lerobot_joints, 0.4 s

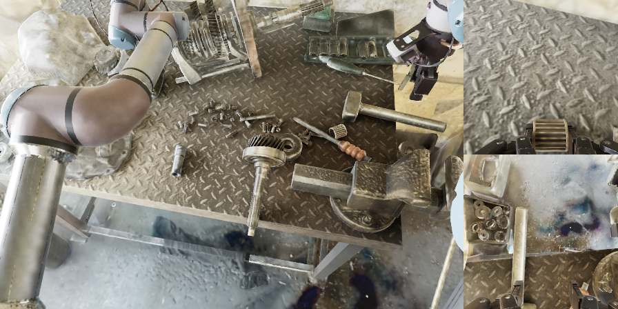R joints 86 -61 76 -102 -94 -87, 681 -238 185, -4 -5 -100, -99 11 4, 56. L joints 96 -16 29 -128 -85 -191, 973 575 23, 42 14 -90, 32 -95 0, 39. Camera 78 30 781, 50 17 -85, 21 -98 -7
{"right_j1.pos": 86.3, "right_j2.pos": -61.2, "right_j3.pos": 75.7, "right_j4.pos": -102.2, "right_j5.pos": -93.6, "right_j6.pos": -86.9, "right_grip.pos": 64, "left_j1.pos": 96.4, "left_j2.pos": -16.4, "left_j3.pos": 28.7, "left_j4.pos": -128.3, "left_j5.pos": -84.7, "left_j6.pos": -190.5, "left_grip.pos": 45}

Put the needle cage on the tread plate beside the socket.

{"right_j1.pos": 86.3, "right_j2.pos": -61.2, "right_j3.pos": 75.7, "right_j4.pos": -102.2, "right_j5.pos": -93.6, "right_j6.pos": -86.9, "right_grip.pos": 64, "left_j1.pos": 96.4, "left_j2.pos": -16.5, "left_j3.pos": 29.0, "left_j4.pos": -128.7, "left_j5.pos": -84.9, "left_j6.pos": -190.5, "left_grip.pos": 0}
